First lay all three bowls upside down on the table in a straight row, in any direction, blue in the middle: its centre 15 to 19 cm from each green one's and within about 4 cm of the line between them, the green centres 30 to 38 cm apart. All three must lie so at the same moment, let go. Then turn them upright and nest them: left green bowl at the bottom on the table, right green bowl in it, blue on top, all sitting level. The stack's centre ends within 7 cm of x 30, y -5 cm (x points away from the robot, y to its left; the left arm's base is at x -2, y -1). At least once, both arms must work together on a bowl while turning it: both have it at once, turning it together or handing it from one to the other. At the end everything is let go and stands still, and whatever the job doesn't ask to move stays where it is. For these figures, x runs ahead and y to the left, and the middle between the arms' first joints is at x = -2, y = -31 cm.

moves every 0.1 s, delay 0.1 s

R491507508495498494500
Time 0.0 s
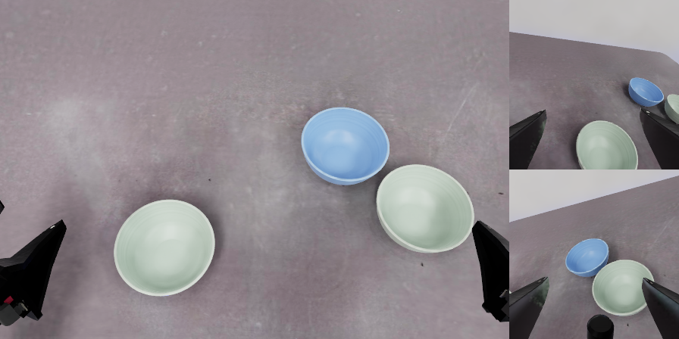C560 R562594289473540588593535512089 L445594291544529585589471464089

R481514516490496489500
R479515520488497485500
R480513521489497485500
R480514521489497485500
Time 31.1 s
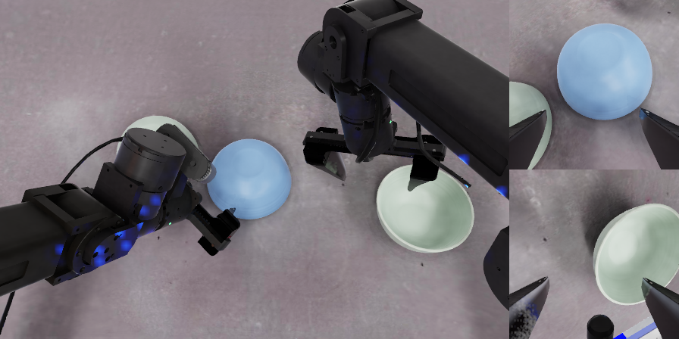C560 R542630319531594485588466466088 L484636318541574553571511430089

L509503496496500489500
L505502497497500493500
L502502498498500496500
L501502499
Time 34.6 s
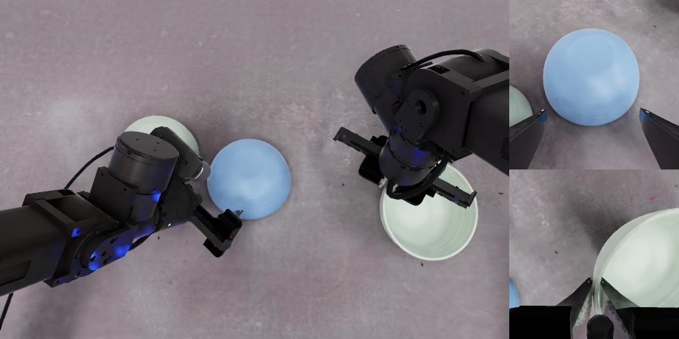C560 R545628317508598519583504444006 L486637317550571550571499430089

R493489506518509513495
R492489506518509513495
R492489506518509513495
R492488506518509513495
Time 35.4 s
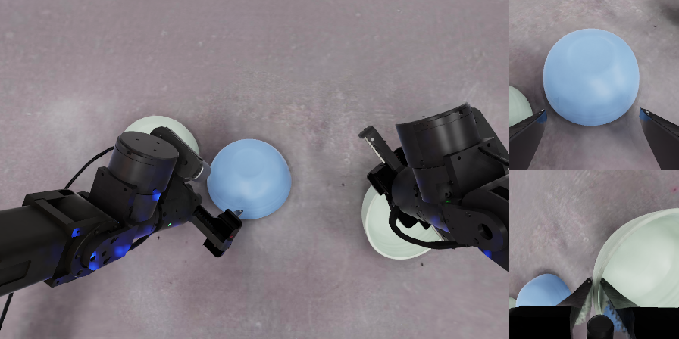C560 R542622316491581558561551440006 L486637317550571550571499430089

R493484506520509513495
R493483506520509513495
R493482506520509513495
R493482506520509513495
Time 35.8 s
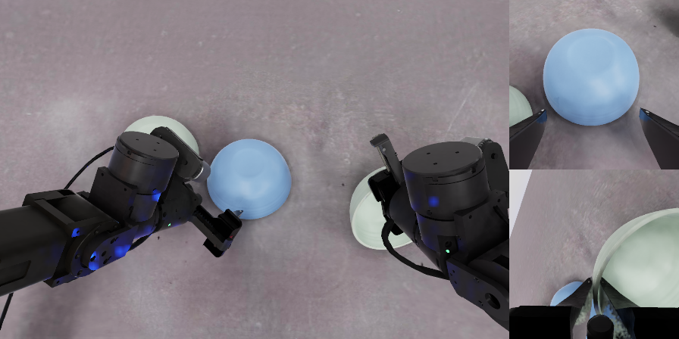C560 R540619316489564576547571447006 L486637317550571550571499430089

R494482505520509513495
R494481504520510514495
R494480504520509514495
R495481504520509514495
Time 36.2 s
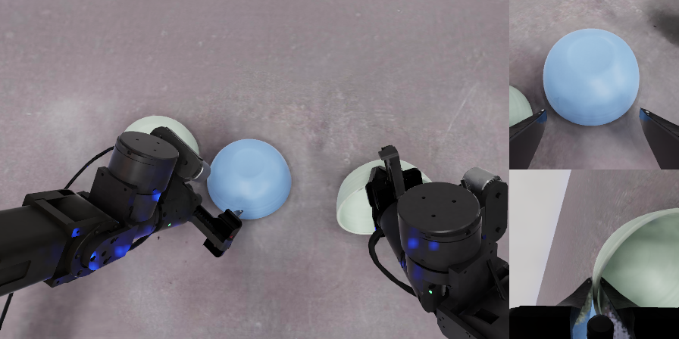C560 R538615316490544589531587461006 L486637317550571550571499430089

R495484503519509514495
R494486501519509514495
R494488500520509514495
R495493500518508513495
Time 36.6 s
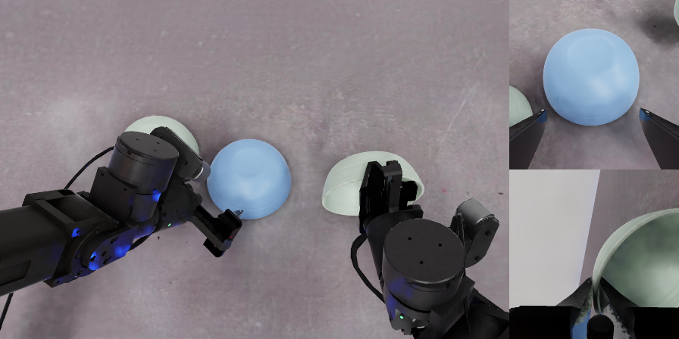C560 R536613316496522597515596478006 L486637317550571550571499430089

R496496500516507512495
R498501499512504509495
R499504499509502506495
R499504499506501503495
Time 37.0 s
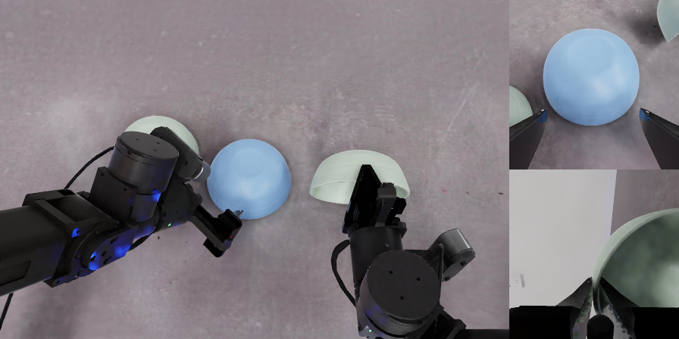C560 R535615316503507600504600493006 L486637317550571550571499430089

R498503499504500502495
R499503499
R499505499
R499508499
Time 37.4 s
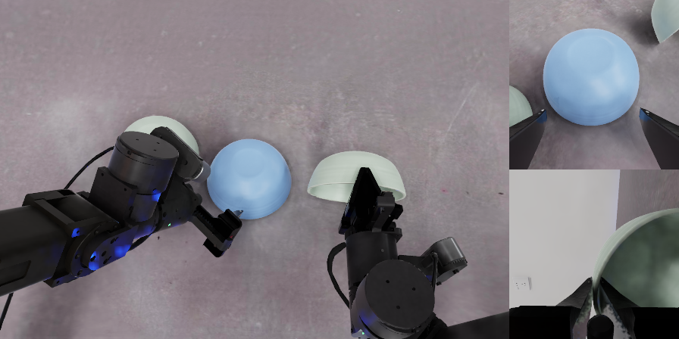C560 R535617316504502600500600498006 L486637317550571550571499430089

R499510498
R498511498498498497495
R498511498497498497495
R498511498497498496495
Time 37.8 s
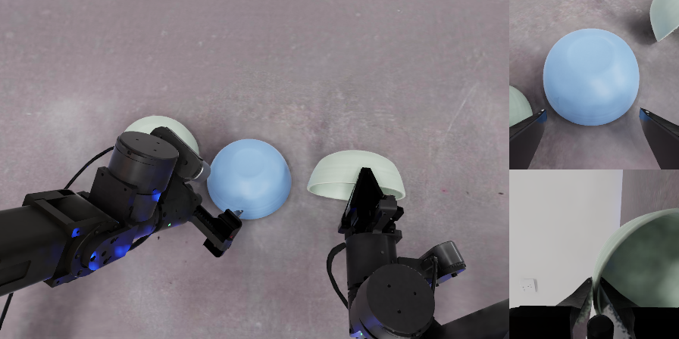C560 R535617316505499600498600501006 L486637317550571550571499430089

R498511498497498496495
R498511498497498496495
R498511498496498496495
R498511498496498496495
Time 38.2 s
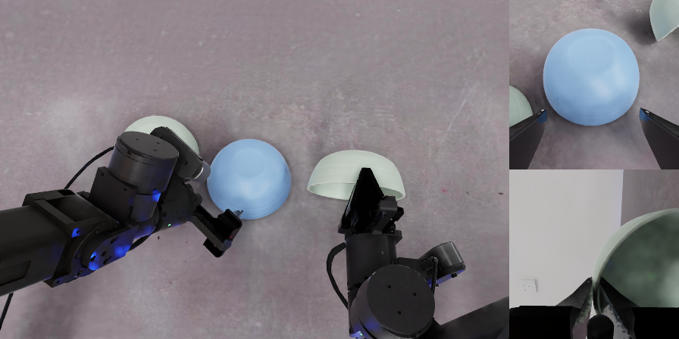C560 R535617316505499600498600501006 L486637317550571550571499430089

R498511499496498496495
R498510499497498496495
R498510499497498497495
R498510499497498497495
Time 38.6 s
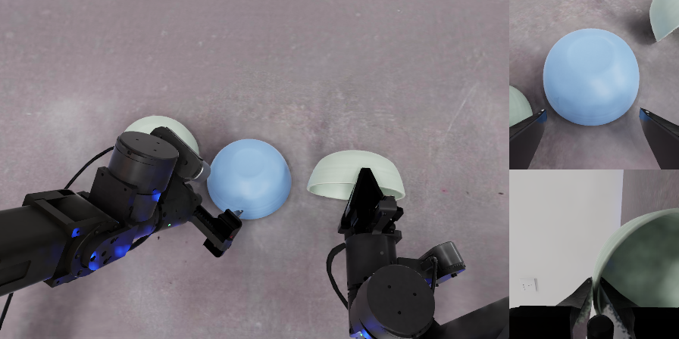C560 R535617316505499600498600501006 L486637317550571550571499430089

R498510499497498497495
R498510499496498497495
R498510499496498497495
R498510499496499497495
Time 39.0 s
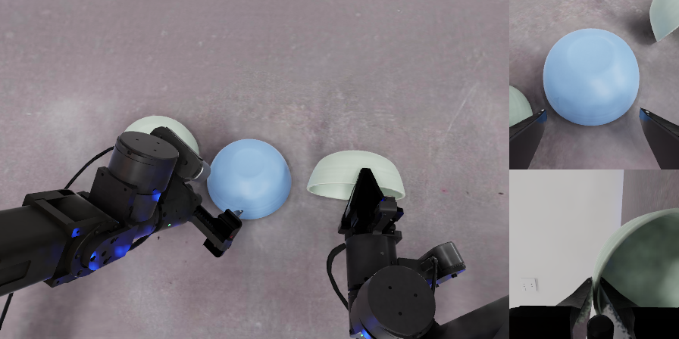C560 R535617316505499600498600501006 L486637317550571550571499430089

R499510499497499497495
R499510499497499496495
R499510499497499497495
R499510499496499497495
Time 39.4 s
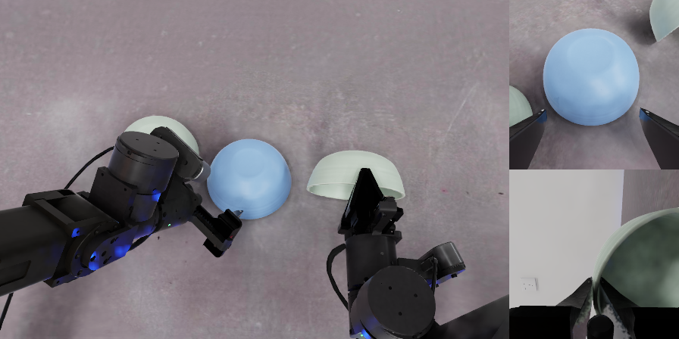C560 R535617316505498600498600502006 L486637317550571550571499430089

R499510499496499497495
R499511496496499497514
R500513492496499497512
R501511487496500497507
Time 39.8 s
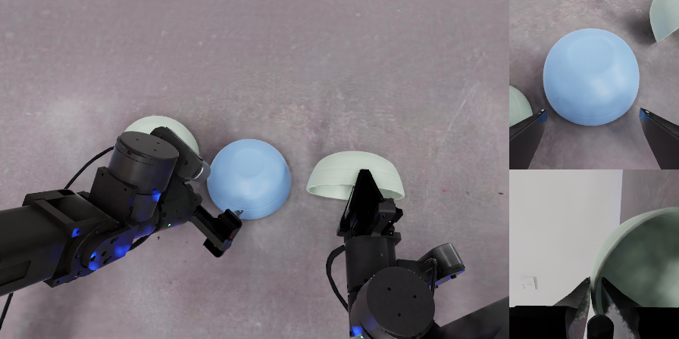C560 R535618315503500600499600500014 L486637317550571550571499430089

R503505485497501498500
R504504490497502498500
R504503492498502499500
R504502491
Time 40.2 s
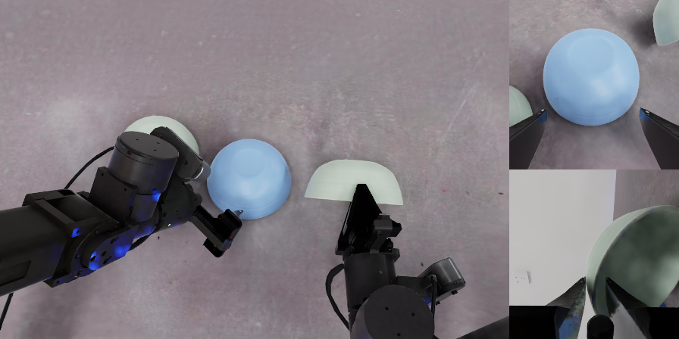C560 R534620311501503600501600497018 L486637317550571550571499430089

R505501491
R505499494
R504497494500502501500
R502493494501502503500
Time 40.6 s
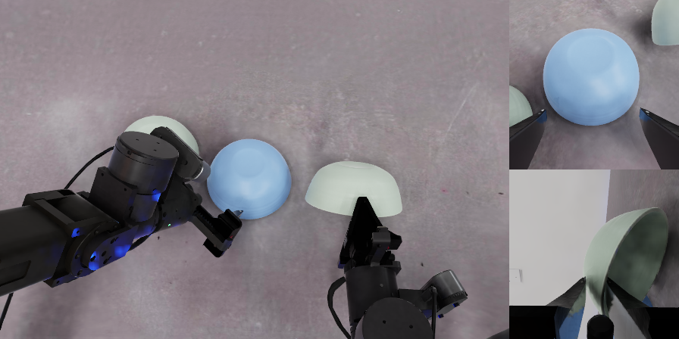C560 R534622307502507600505600493018 L486637317550571550571499430089

R502492494502502504500
R503492495502502504500
R503491498503502504500
R503491500503503504500
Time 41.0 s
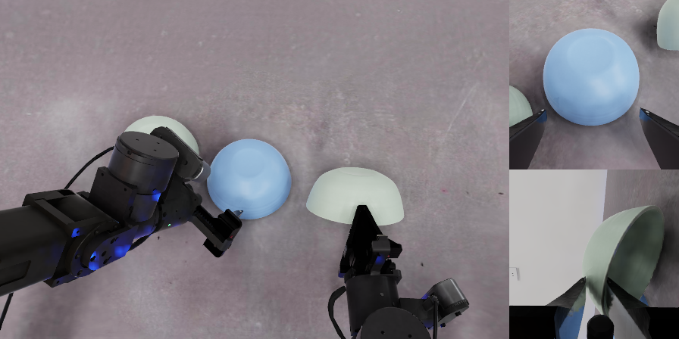C560 R534623305501508600505600492018 L486637317550571550571499430089

R502491501503502504500
R502491501503502504500
R502491501503502504500
R502491501503502504500
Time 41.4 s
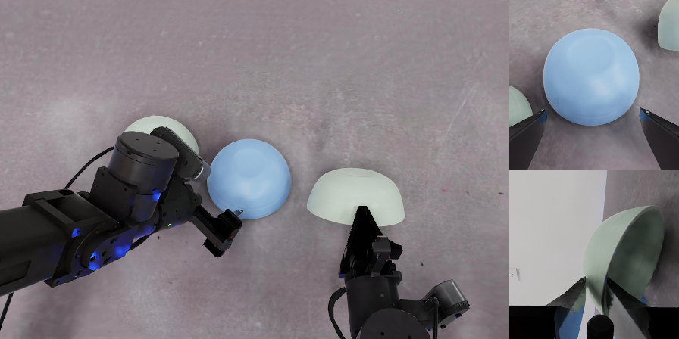C560 R534623305502508600505600492018 L486637317550571550571499430089

R501491501503502504500
R500493501502501503500
R499496501
R499498500
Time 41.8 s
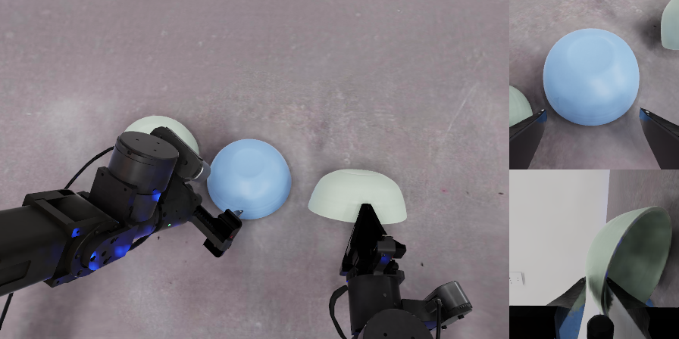C560 R535621305503506600503600494018 L486637317550571550571499430089

hold
hold
hold
R499503496493500501540
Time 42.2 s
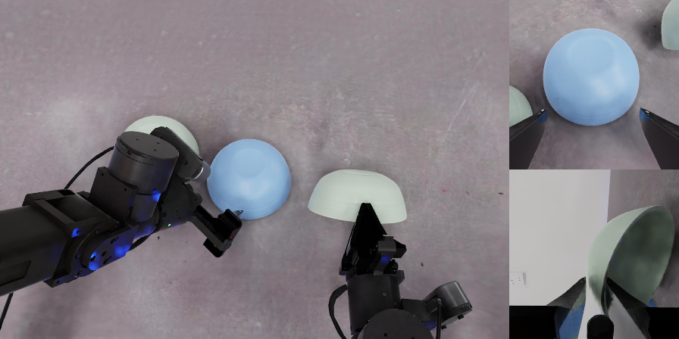C560 R535621305503506600502600494018 L486637317550571550571499430089

R497507492486500501540
R496516490480500498540
R497524489478500497538
R498528489478500497525
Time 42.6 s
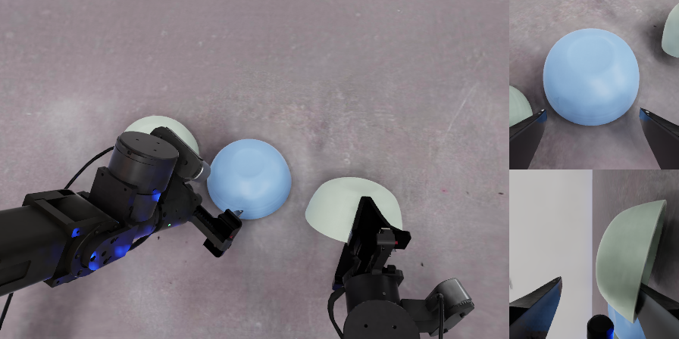C560 R533622303503521598499598479071 L486637317550571550571499430089

R498529489479500498509
R498529490480500499500
R498528490481500500500
R499525488484500500500
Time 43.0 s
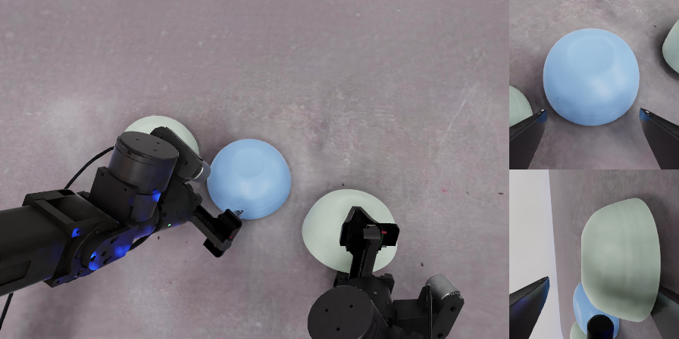C560 R531631299503545589500589455088 L486637317550571550571499430089

R501522485487500499500
R501510482491500499500
R500500481495500499500
R501496487
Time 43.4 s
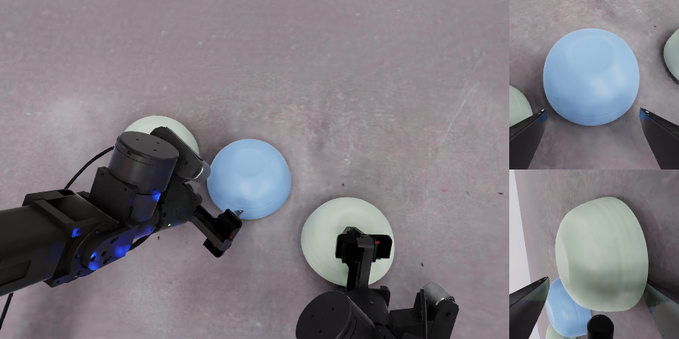C560 R531637294502558582500582442088 L486637317550571550571499430089

R503487488
R503477484
R503483489
R506495496499502498500
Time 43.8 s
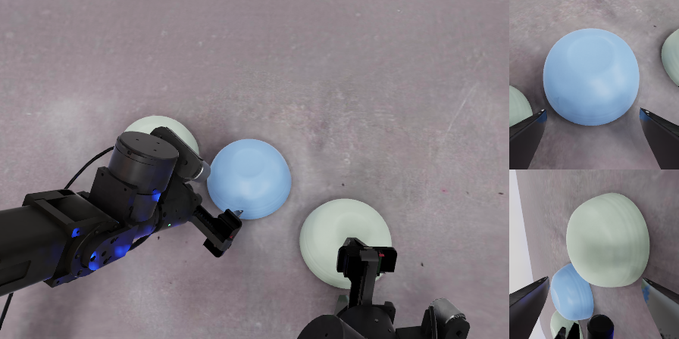C560 R530631288501558581499581442088 L486637317550571550571499430089

R505500499
R502499500
hold
hold
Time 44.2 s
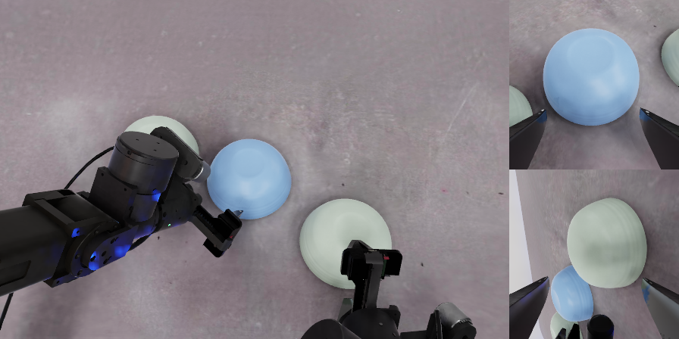C560 R531630287502559581499581441088 L486637317550571550571499430089

hold
hold
R504496504500494496500
R507491508500487493500
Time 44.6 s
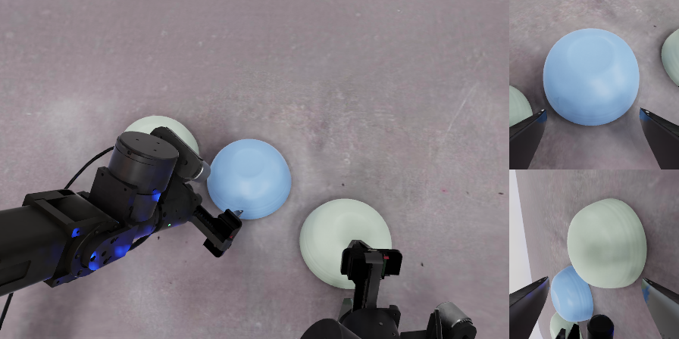C560 R531630288503559581500581441088 L486637317550571550572499430089

R506490508500482491500 L501510502
R504492507499480490500 L502521504
R504493507499480489500 L505521507
R504493507499480489500 L508512510
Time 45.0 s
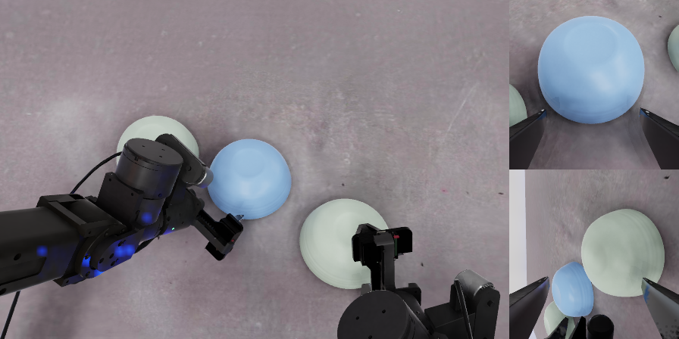C560 R534626292493560580518580442088 L487643318549572549572499430089

R503495509499479490500 L515503513502503499500
R502496510500479490500 L521498515502505499500
R500497511500479490500 L525496514502507499500
R499497512500479491500 L525497512501508499500
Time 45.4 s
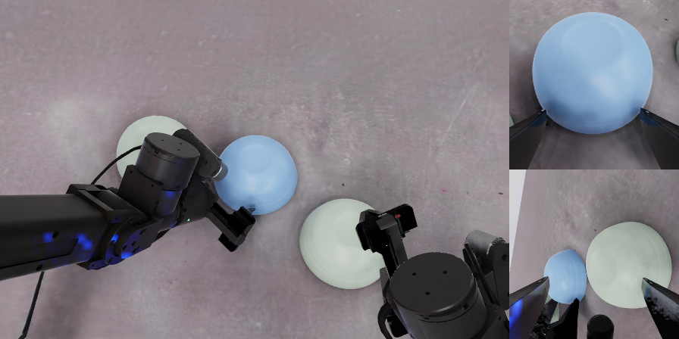C560 R537624296483563576540574447088 L492646323551571548570499428089

R498495514501479492500 L525498511501509499500
R497495514501479492500 L525498511501509499500
R497495515501479492500 L525499510501509499500
R498496515501479491500 L525499510501508499500
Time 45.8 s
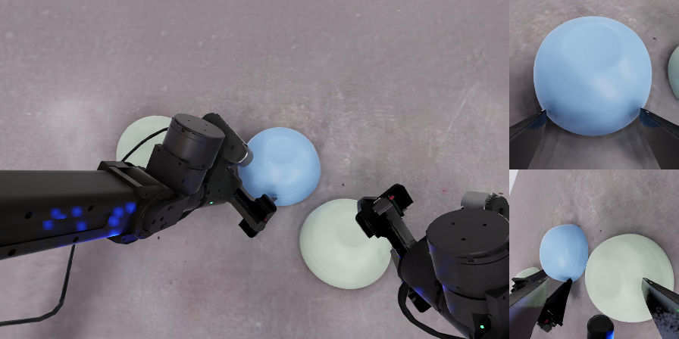C560 R539623301474567569559568457088 L501645327556570544563499422089

R499497514501479491500 L525499510501508499500
R499496514502479492500 L526499510500509500500
R498496514502480492500 L525499510500509500500
R498496514501480492500 L525500509500509499500
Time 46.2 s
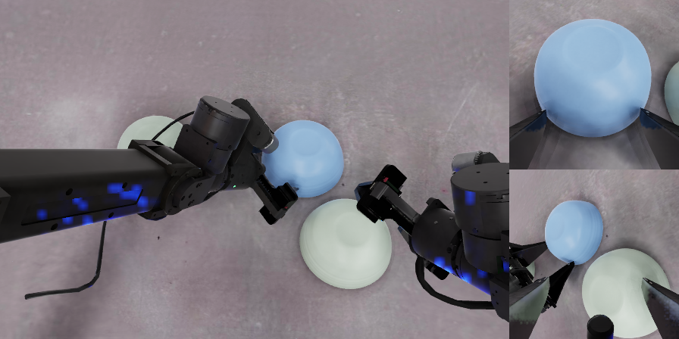C560 R540623307466571561575560471088 L510645332561569539555499417089

R499497515501480492500 L516501504500506500500
R500497514501479492500 L507501499500503500500
R500497514501479492500 L499496495
R500497514502479492500 L494492493
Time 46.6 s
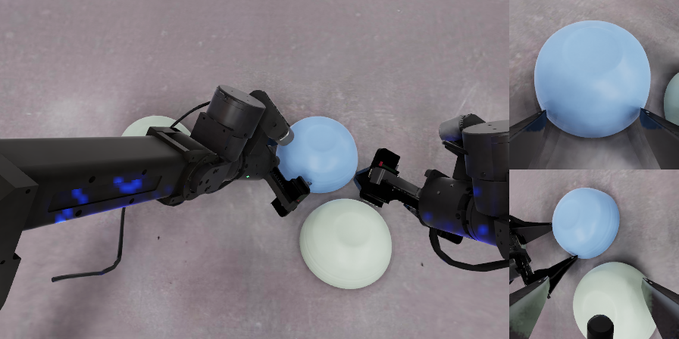C560 R541622313461576552585551489088 L514644334563569536551499414089

R499498510502484494500 L494486494
R498498506501488496500 L496484497
R497497505501491498500 L497487497
R498497504501493499500 L497490497
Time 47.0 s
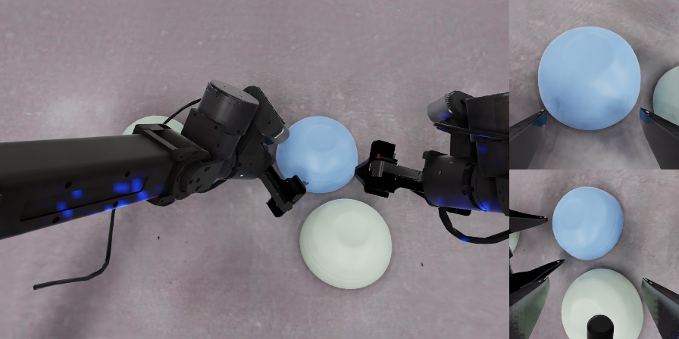C560 R542622317459580545590544504088 L513640332563569536550499413089

R497498504501494500500 L498491498
R497498504501495500500 L498492498
R497498504501495500500 L499492498
R497497504501495500500 L499491498
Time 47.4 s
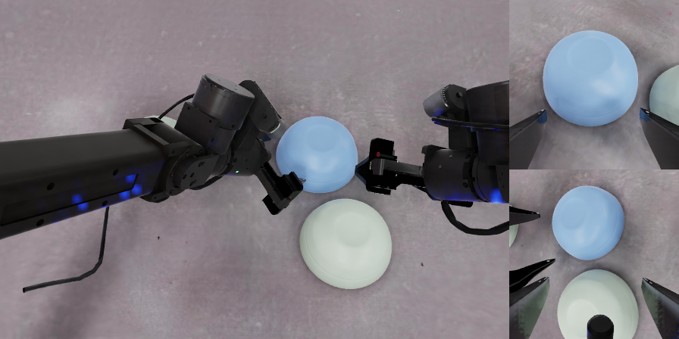C560 R543622318459581542591542508088 L511637332563569536550499414089

R497497504501496500500 L499491499
R497497502502497501500 L500494500
R497498502501498501500 L501497500
R497498502 L501497500
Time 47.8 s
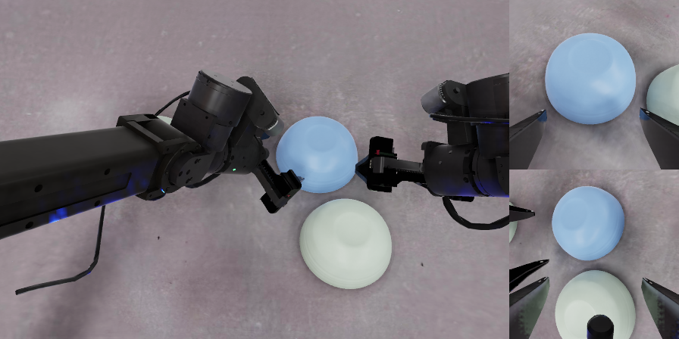C560 R543622318459582541591540511088 L511635331563569536550499414089

R497498501 L502497500
R497498501 L502497501
R498498502 L502497501
R499499501 L501498500
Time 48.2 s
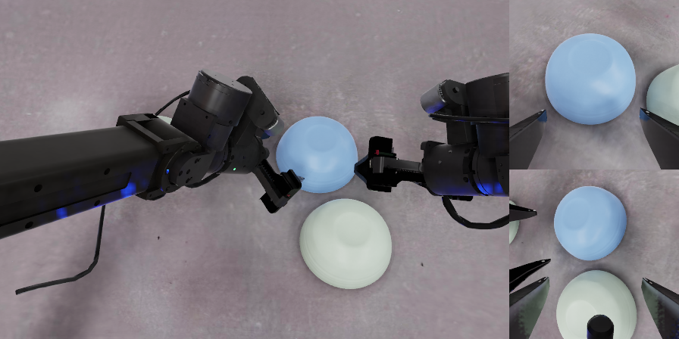C560 R542622319458581541590541512088 L511635331563569536550499413089

hold
hold
hold
hold
R490500507502493500472 L487494501500502499500
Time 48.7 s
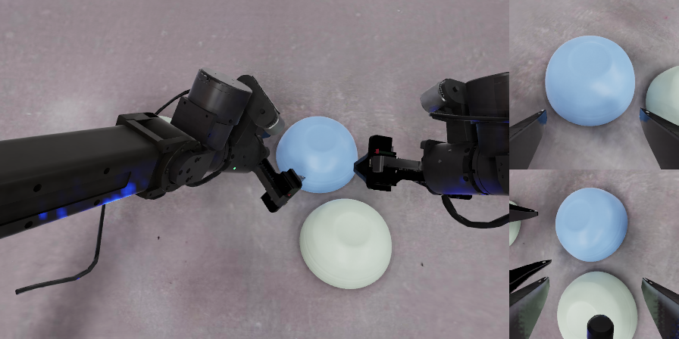C560 R542621319458581541590541512088 L511634331563569536550499413089

R481499513504486499472 L473488502501504497500
R482499511504487499485 L473489503501504497500
R482499511504486499500 L473493501501505498500
R479500513504484499500 L470495498500506497500
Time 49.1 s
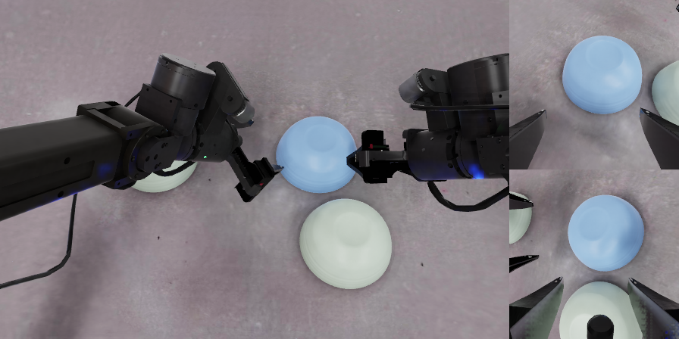C560 R536621323453579538588540526061 L503630333567566534547499411089

R482500509503487499500 L475496499500505497500
R482502508503487499500 L473497500501505497500
R479502510504485499500 L470498498501506497500
R482503507503487500500 L474498499500505498500
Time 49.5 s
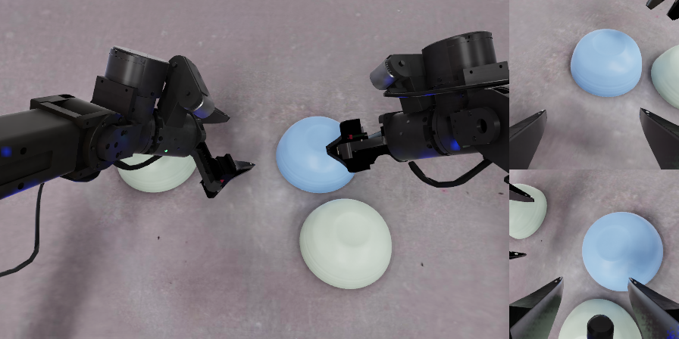C560 R529621329447578534582537544061 L492628334572562531541498409089

R482505505504486500500 L473500500500505498500
R479506507505485500500 L471500498501507496500
R481506505504487501500 L473499500501505497500
R480506505504487501500 L473501500501505497500
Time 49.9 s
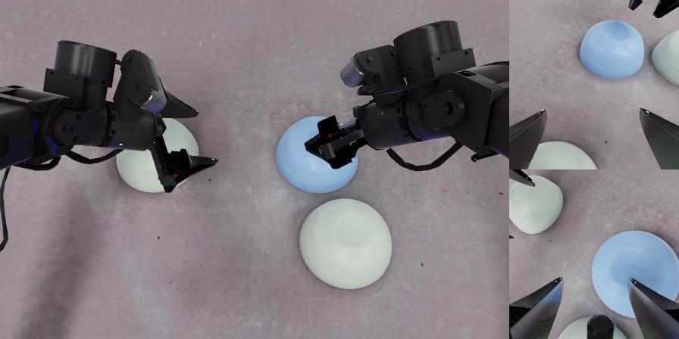C560 R522623332442576528573534560061 L480627335575559528536498407089

R477507508505485501500 L471501499500507496500
R480507505504487501500 L473501500500505497500
R480507503504486501500 L473501498500505497500
R478507506505485501500 L471501498501507496500
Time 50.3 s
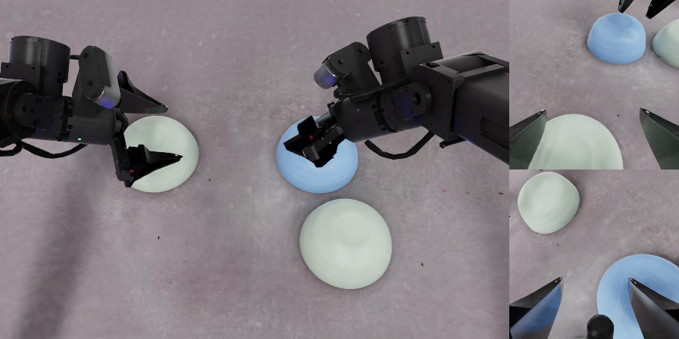C560 R515625335437574523561530573061 L469627337579556524531498405089

R480508503504487501500 L474502498500505496500
R480509502504486501500 L473502497500505496500
R477508505505484502500 L471500498500507496500
R481508502503487501500 L475501498499505497500
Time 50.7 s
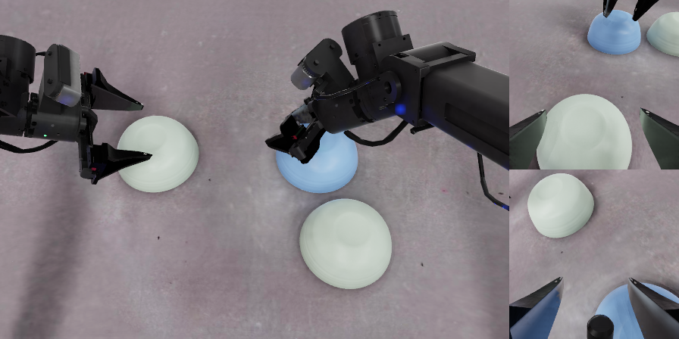C560 R507627339432572517547524585061 L458627338583552520525498403089

R480510501503486501500 L477506496499506496500
R475511504505483502500 L476510497500508494500
R471515501507481503500 L473518496500507494500
R471518498507480503500 L476522495500507494500
